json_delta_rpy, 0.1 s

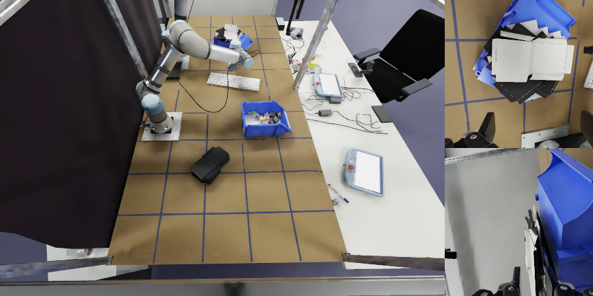R 528 332 183, 8 100 -2, -13 -1 -99, 28. L 498 598 420, -9 -27 -96, 4 -96 27, 87. Camera 421 -1131 1018, 0 49 -87, 100 -1 -1

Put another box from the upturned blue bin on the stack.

{"right": {"position": {"x": 0.4, "y": -0.4, "z": -0.2}}}
